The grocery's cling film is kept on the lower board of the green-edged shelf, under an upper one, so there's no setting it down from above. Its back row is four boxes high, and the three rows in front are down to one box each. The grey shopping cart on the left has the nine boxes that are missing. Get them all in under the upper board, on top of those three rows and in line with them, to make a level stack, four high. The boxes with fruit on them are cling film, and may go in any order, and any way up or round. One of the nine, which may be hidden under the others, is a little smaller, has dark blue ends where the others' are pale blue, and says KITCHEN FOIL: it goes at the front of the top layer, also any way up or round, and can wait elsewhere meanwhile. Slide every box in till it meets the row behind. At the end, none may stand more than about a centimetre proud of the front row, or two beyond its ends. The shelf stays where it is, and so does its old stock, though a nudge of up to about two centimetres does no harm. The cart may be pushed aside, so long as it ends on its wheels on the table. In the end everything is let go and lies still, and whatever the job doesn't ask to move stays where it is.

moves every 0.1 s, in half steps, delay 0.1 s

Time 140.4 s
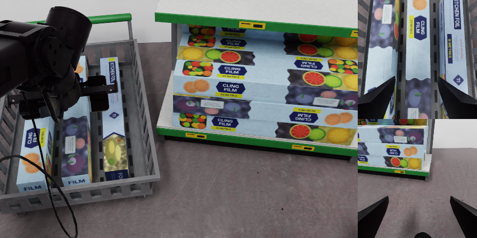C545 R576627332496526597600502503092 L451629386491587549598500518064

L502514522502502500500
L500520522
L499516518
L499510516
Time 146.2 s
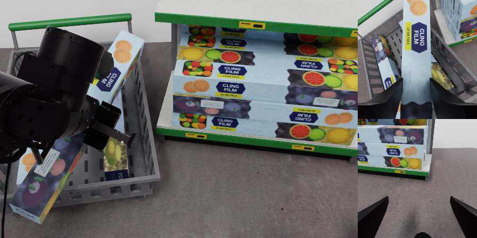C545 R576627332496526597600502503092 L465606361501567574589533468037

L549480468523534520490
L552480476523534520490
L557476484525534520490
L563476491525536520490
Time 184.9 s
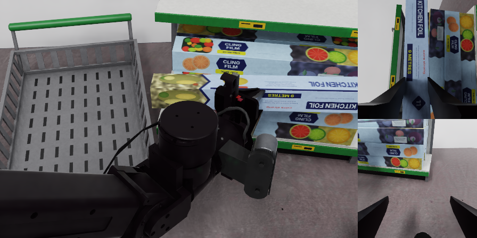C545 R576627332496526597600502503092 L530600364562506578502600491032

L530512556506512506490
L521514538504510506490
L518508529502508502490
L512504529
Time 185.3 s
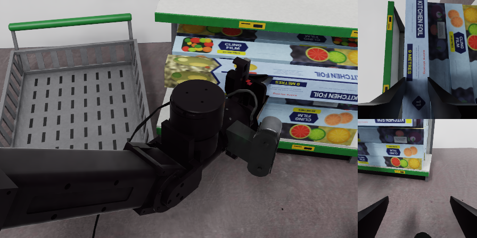C545 R576627332496526597600502503092 L534601374565506576498600493032

L510504527
L508506521
L507506519
L505506516
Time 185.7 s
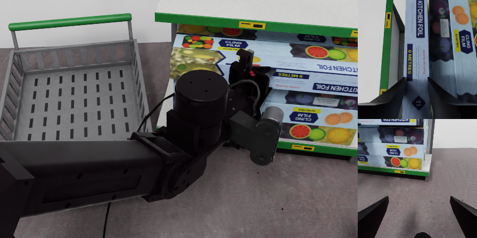C545 R576627332496526597600502503092 L536601379566505575499600494032

L503506510
L503510510
L503514512
L503516514
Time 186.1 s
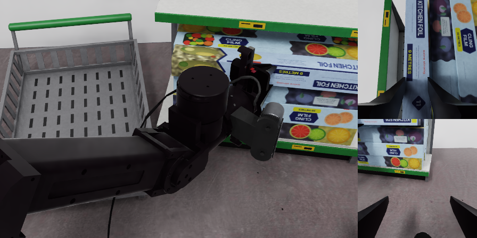C545 R576627332496526597600502503092 L537602381566506575499600494032

L501514510
L499508508
L498506504
L498506504
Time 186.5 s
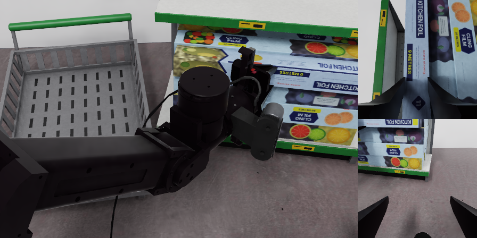C545 R576627332496526597600502503092 L537603381567506574498600494032

L498506504
L498506504
L498506504
L498506504
L500504502
hold
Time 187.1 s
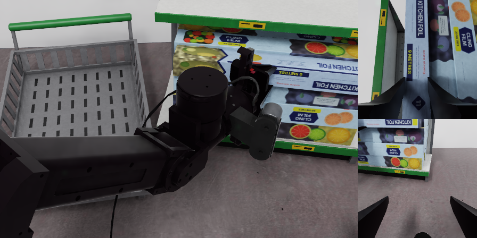C545 R576627332496526597600502503092 L537603382567505574499600494032

hold
L500502500500500502532
L500504500500500502532
L500504500500500502527
L502504498500500502508
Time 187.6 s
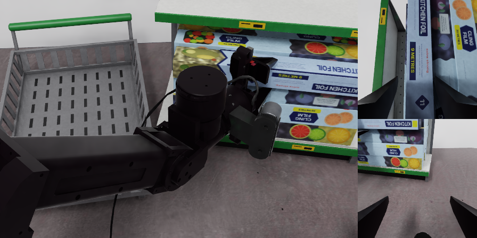C545 R576627332496526597600502503092 L536603382567505574499600495062

L502504498
L502504498
L502504498
L500504496
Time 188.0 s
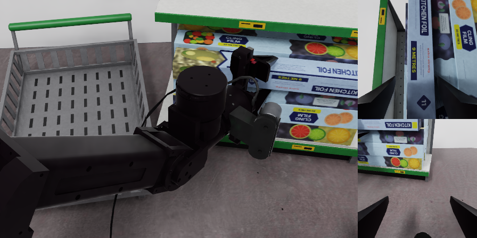C545 R576627332496526597600502503092 L536603382567505574498600495063

L498502496
L497502486
L496500478
L498482470
L501462466
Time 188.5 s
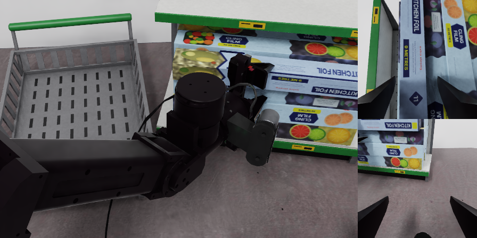C545 R576627332496526597600502503092 L535605380566508575496600493063

L502446478
L503438492
L504458520
L507476537
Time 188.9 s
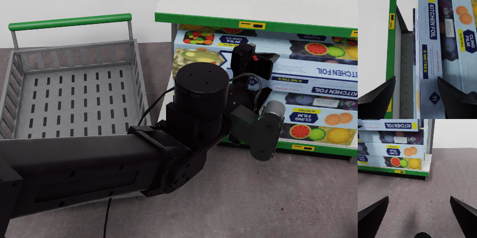C545 R576627332496526597600502503092 L536597378566506575497600494063

L507498541
L501508538
L498508532
L494508520
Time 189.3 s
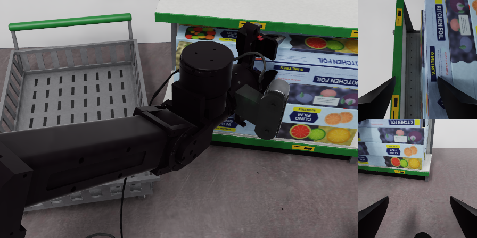C545 R576627332496526597600502503092 L538594384567504574498600495063

L493508511
L491508509
L489508511
L488508503
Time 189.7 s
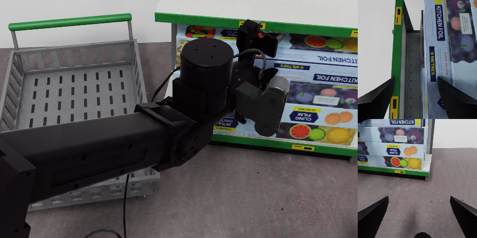C545 R576627332496526597600502503092 L538594385568505573498600495063

L488506497
L487506493
L489500489
L491494485
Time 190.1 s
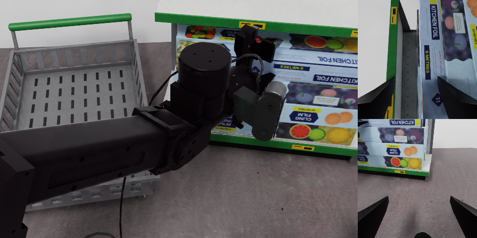C545 R576627332496526597600502503092 L537597384567507574497600494063

L495488484
L499484488
L503486490
L503488492
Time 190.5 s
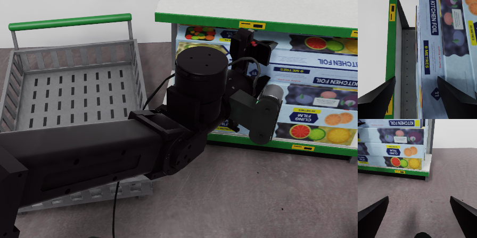C545 R576627332496526597600502503092 L536597383566507575497600494063

L500488494
L500488494
L500488494
L502492496
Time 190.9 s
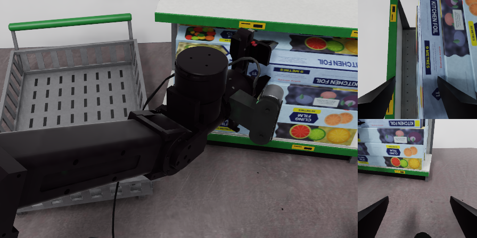C545 R576627332496526597600502503092 L535597383566507575497600494063

L502496496
L502498496
hold
hold
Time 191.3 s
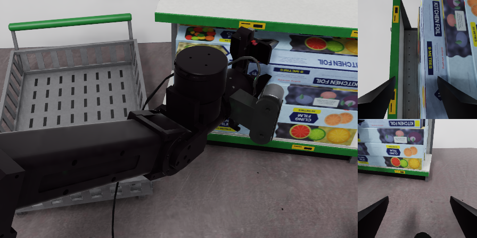C545 R576627332496526597600502503092 L536596383566506575498600495063

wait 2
L486494479
L473486458
L466472449
L468468453
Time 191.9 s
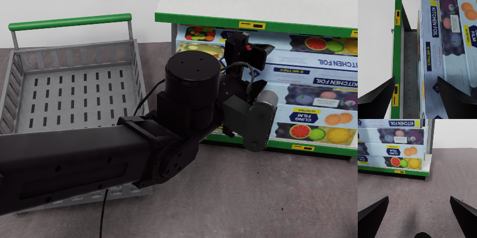C545 R576627332496526597600502503092 L532593376567506574497600494063

L469476463
L479488480
L483492487
L483494485
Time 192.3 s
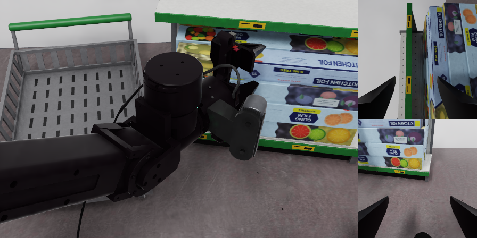C545 R576627332496526597600502503092 L527590370567505574498600495063

L483490485
L485490487
L489494489
L489496489
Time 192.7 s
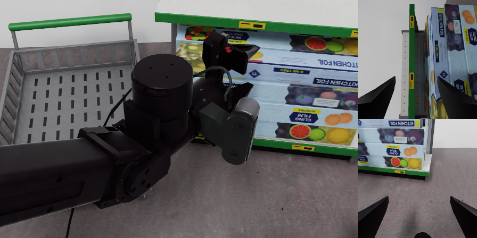C545 R576627332496526597600502503092 L525588367567505574498600495063

L489496489
L489496491
L490498493
L494502498
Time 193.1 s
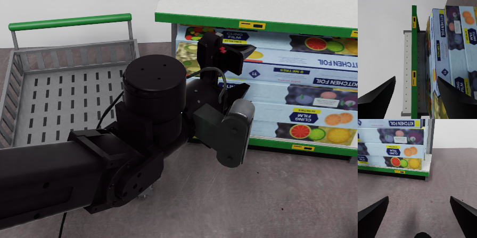C545 R576627332496526597600502503092 L523586365567505574498600495063

L498504500
L498504502
hold
L498504502
hold
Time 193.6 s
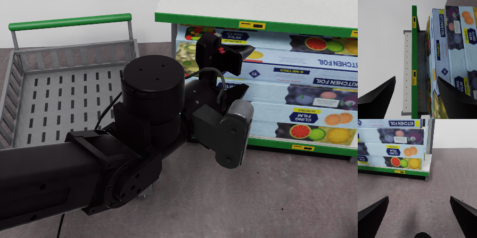C545 R576627332496526597600502503092 L523586365567505574498600495063

hold
hold
hold
hold
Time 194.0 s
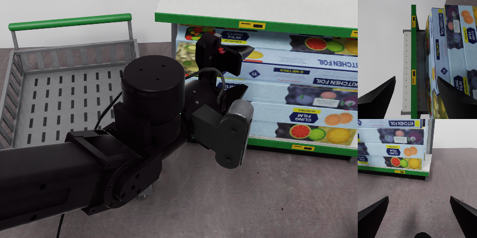C545 R576627332496526597600502503092 L523587365566505575498600495063

hold
hold
hold
hold
